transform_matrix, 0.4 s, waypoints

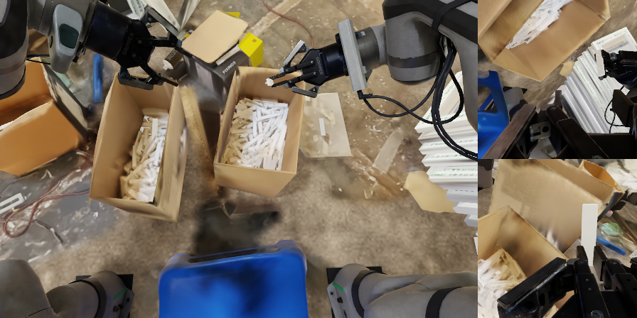R 504 -121 355, -12 93 -36, 85 29 45, 14. L 463 84 463, -4 -75 -66, 65 -52 56, 58. Camera 127 -17 907, 31 -2 -95, -3 -100 1
right matrix: -0.518 0.846 -0.123 0.504 0.246 0.286 0.926 -0.121 0.819 0.450 -0.357 0.355; gripper: 0.014
left matrix: 0.759 0.650 -0.036 0.463 0.408 -0.517 -0.753 0.084 -0.508 0.556 -0.658 0.463; gripper: 0.058

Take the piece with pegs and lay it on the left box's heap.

right matrix: -0.446 0.894 0.036 0.500 0.055 -0.013 0.998 -0.113 0.893 0.447 -0.044 0.394; gripper: 0.000
left matrix: 0.583 0.812 -0.017 0.481 0.366 -0.282 -0.887 0.032 -0.726 0.511 -0.461 0.465; gripper: 0.065
